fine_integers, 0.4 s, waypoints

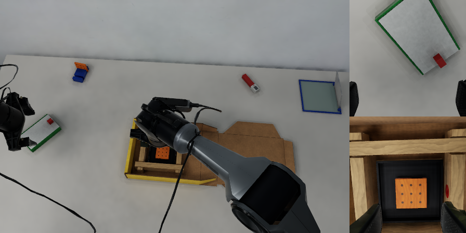R 312 24 85, 17 -1 -98, -3 -100 0, 48. L 319 374 109, 19 -9 -98, 96 24 17, 81. Camera 14 -31 821, 45 3 -89, 6 -100 0
31238,2355,8503,31254,-392,2728,4809,31862,37376,10921,18121,23047,701,8056

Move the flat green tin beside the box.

31239,2355,8502,31253,-392,2728,4805,32094,39789,10077,13860,26089,-345,8096
